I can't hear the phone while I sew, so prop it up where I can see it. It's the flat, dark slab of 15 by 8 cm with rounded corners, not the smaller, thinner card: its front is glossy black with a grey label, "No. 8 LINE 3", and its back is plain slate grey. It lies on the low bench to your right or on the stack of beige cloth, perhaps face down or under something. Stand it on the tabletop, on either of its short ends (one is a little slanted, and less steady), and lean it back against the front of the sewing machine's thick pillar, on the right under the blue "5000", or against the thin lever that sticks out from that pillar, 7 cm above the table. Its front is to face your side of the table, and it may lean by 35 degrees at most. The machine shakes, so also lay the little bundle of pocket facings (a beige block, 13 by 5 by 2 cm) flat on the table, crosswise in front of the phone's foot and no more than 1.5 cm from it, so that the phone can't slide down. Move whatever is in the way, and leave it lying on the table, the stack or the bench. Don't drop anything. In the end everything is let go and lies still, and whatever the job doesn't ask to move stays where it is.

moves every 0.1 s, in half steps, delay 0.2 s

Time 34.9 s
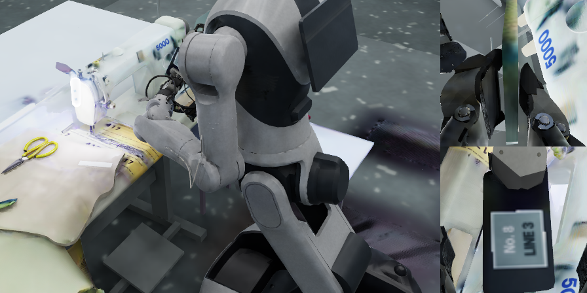C538 R481716641438549439433427509103e597666683 L468728634525491596441578522009e500722510

L500494500
L500496500
hold
hold
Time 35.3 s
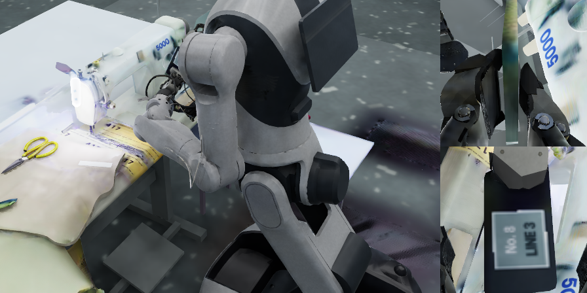C538 R481716641438549439433427509103e596664684 L468727634525491596441577523009e500722510

hold
R491506498
R482514493
R472536489507494498500e485632474
R450540478503490503500e472684463
R428518473497494510500e450646473
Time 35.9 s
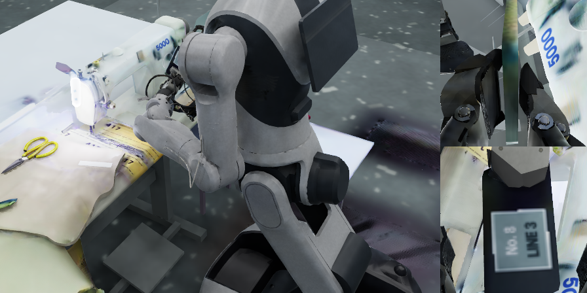C538 R480721641439552440431428507103e593668684 L468727634525490596441577523009e500722510

R443508475498496509500
R468512488
R479510490500498503500
R491506495502498501460
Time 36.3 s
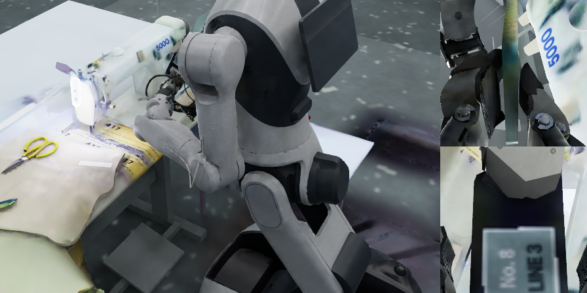C538 R469725637439549438434425506103e588688680 L468727634525490596441577523009e500722510

R497502497502498501460e496496505
R500500500500498500470
R500500500500500500475
R500500500500500500475
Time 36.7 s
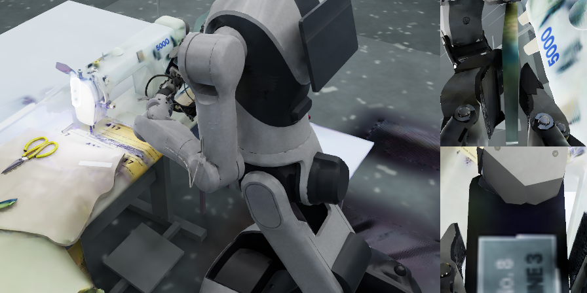C538 R468726636439549438434425505085e586690680 L467727634525490596441577523009e500722510

R500500500500500500475
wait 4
L502500501500500500535
L502500501500500500535
L500500500498500499527
L498502499498500499508
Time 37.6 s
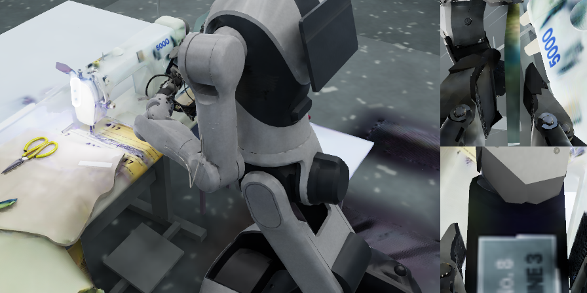C538 R468726636439549438434425505085e586690680 L468726634525490596441577523035e500722510

hold
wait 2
L493504481
L489506464
R504496514 L484508436
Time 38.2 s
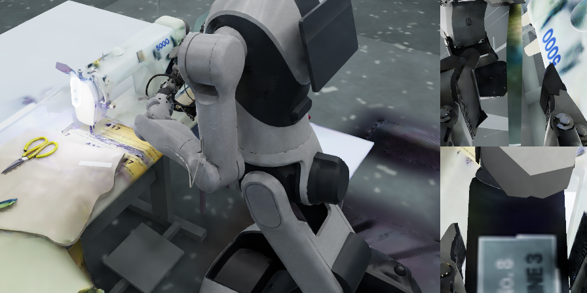C538 R468726636439549438434425505085e586689680 L468726633525490596442578523042e500722508

R508494531 L479508417
R504500538513496500490 L480510428
R502508531523494498490 L486508449
R490514518537486497490 L495502475
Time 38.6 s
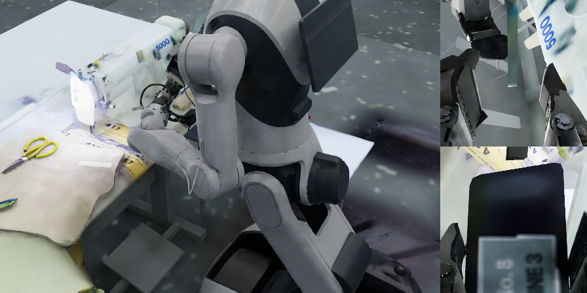C538 R469726641440551438434425501085e585688681 L464728619525490596442578523042e499720500

R482520508548480496490e452498519 L498502490
R477518509551478502490e448494521
R479524519556478503490
R486532532557478504490
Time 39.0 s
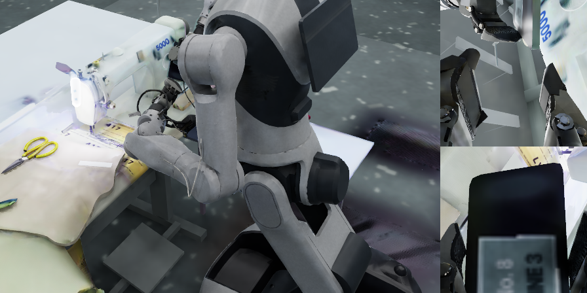C538 R467731645448571452434431470085e579687684 L463729616525490596441578523042e499719496

R491534542554478507490 Le492498491
R501538554553478509490 Le491496489
R509540560555478510490
R514540564553478511490e515458513
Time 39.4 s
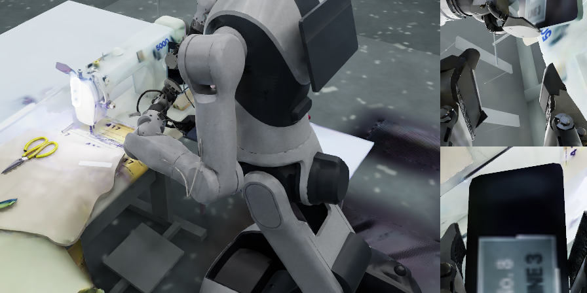C538 R465739654450583477445448434085e574683687 L463729616525491596441578523042e498719495

R515538563548480512490e519458511
R510536556538486508490
R503536542526490506490
R494536529513494503490
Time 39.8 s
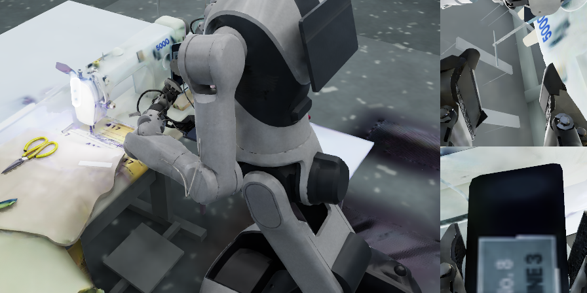C538 R467747666445583498459471414085e575678689 L463728616525490596441578523042e498718495

R488536526507498501490
R485520514
R495506503
hold
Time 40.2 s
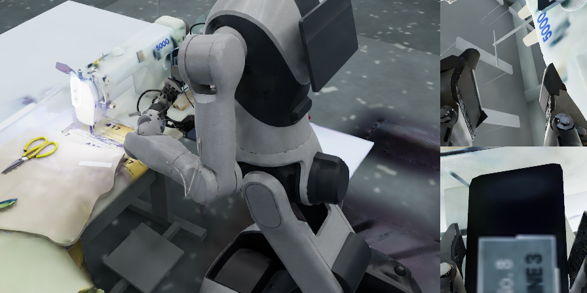C538 R465753670444583502462475411085e574676690 L463728616525490596441578523042e498718495

hold
hold
R497504503
R496510505498500499490
R493520505497500495490
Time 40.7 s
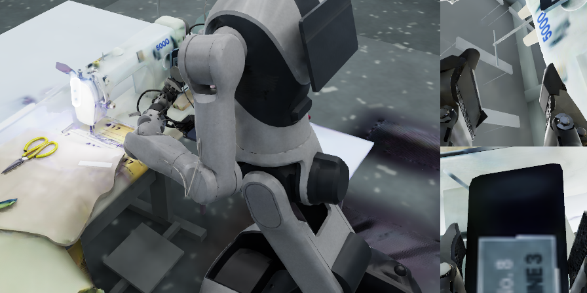C538 R465753670443582502462476411085e573677690 L463728616525490596441578523042e498718495

R490526505494500492490
R490528502492500491490e465490507
R495528503492502488490e462484510
R495520506495500490490
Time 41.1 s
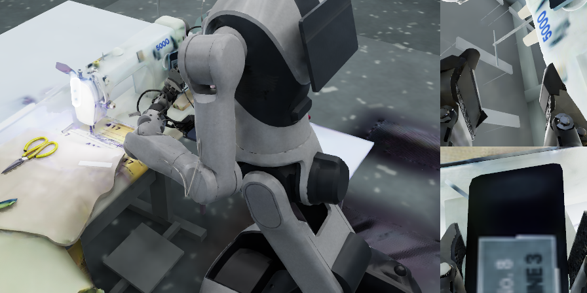C538 R464759670448585498461474412085e569677690 L463728616525490596441578523042e498718495

R493514505498500493490
R495510509500502494490
R500500500500500500490
R500500500500500500490
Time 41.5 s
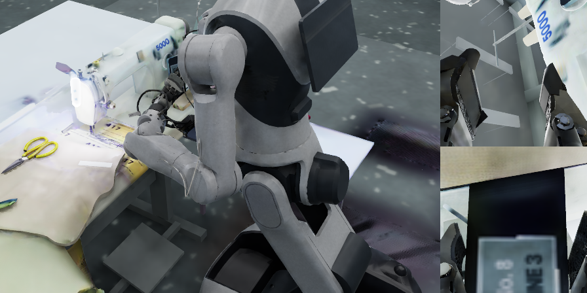C538 R464762670453588495460473412085e566676691 L463728616525490596441578523042e498718495

R502502504
R500502503
hold
hold
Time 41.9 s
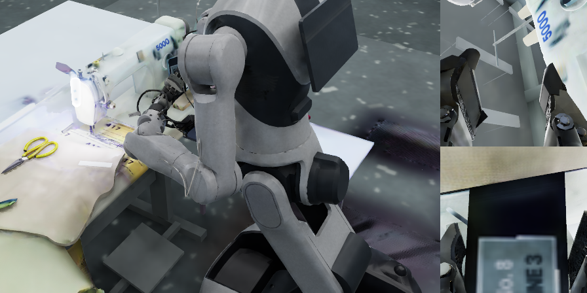C538 R464762670453588495460473412085e565676691 L463728616525490596441578523042e498718495

R500500500500500500519
R500500500500500500519
R500500500500500500516
hold
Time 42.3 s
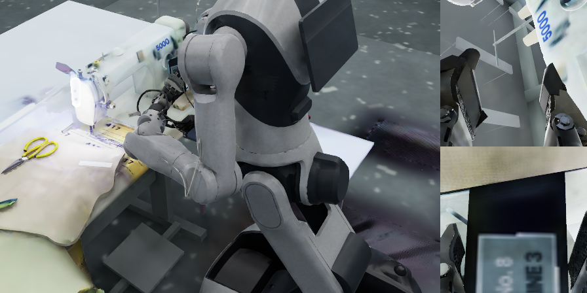C538 R464762670453588495460473412100e565676691 L463728616525490596441578523042e498718495

hold
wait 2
R508488499
R517474501
R536454501
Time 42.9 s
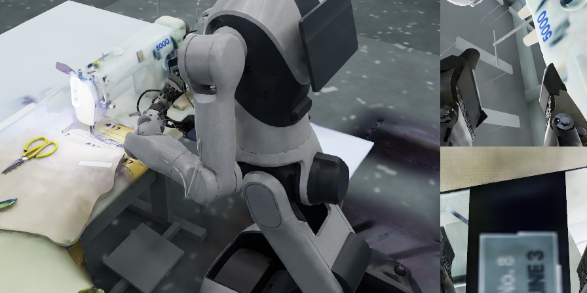C538 R465761669453588494460473412103e567675691 L463728616525490596441578523042e498718495

R549440498
R563440488e562450498
R570446483e569452493
R558464484
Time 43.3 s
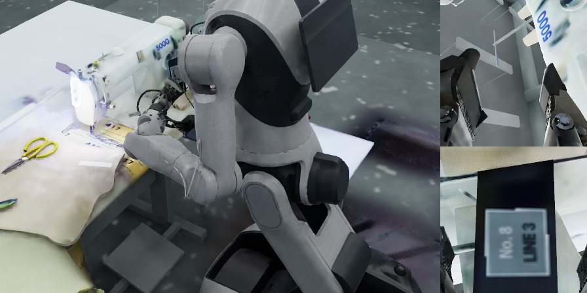C538 R473751668453588494460473412103e575670691 L463728616525490596441578523042e498718495

R544478488
R525492492
R510500501
hold
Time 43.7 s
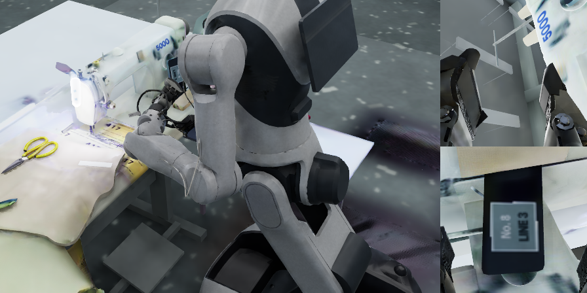C538 R482745665453588495460473412103e584664690 L463728616525490596441578523042e498718495

hold
hold
hold
hold
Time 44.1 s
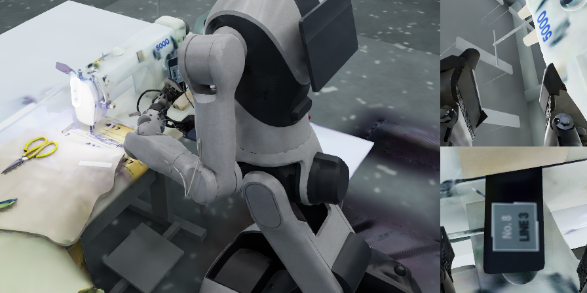C538 R482745665453588495460473412103e584664690 L463728616525490596441578523042e498718495

hold
hold
hold
hold
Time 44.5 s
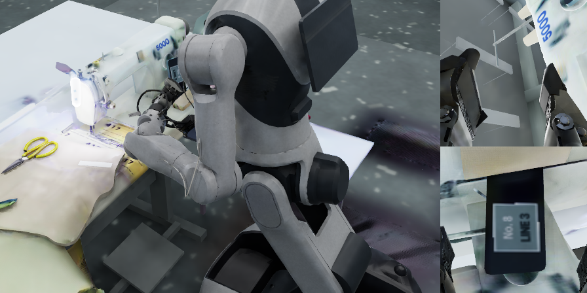C538 R483745665453588495460473412103e584664690 L463728616525490596441578523042e498718495

hold
hold
hold
hold
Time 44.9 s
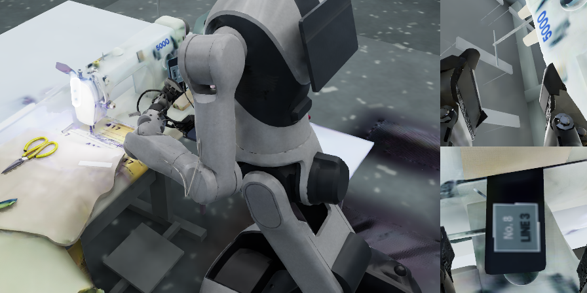C538 R483745665453588495460473412103e584664690 L463728616525490596441578523042e498718495

done
